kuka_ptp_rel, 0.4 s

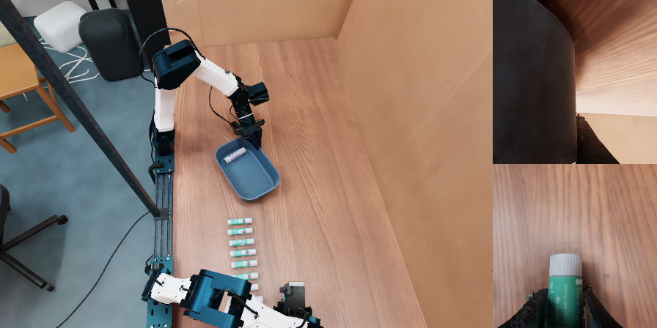R joints -24 128 89 -63 -32 -111, 366 -319 23, 5 55 -83, 99 -11 -1, 22. L joints 14 105 55 -31 49 -111, 343 207 58, 28 -70 -66, 87 47 -13, 4. Camera 242 -423 1034, 5 50 -87, 99 -10 -1

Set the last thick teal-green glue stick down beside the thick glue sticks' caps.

R: PTP_REL {A1 0.04, A2 -0.45, A3 -0.77, A4 0.79, A5 0.05, A6 0.21}
R: GRIP(16.6)
L: GRIP(0.0)
